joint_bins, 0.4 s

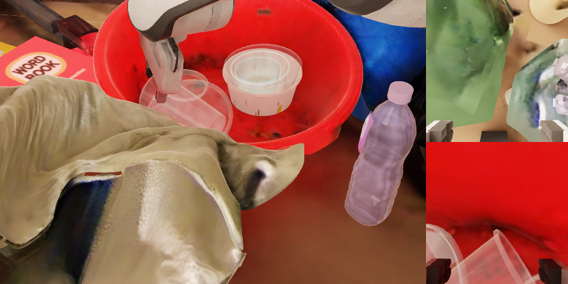R joints -37 75 24 -58 -14 130 -24, 717 -711 111, 10 20 -98, 75 -66 -6, 78. L joints 1 -39 1 -158 -1 121 45, 337 454 464, 4 -2 -100, 2 -100 3, 78. Camera 153 -4 781, 38 -63 -68, -85 -53 1

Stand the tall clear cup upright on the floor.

127 122 125 120 125 121 121 254 128 128 128 128 128 128 128 255
